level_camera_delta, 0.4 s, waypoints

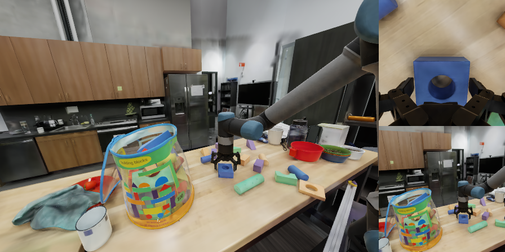R 165 404 557, 0 100 0, 98 0 -18, 85. Camera 431, -2 27 96, 100 7 0

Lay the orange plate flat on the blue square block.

R510450490500501500501
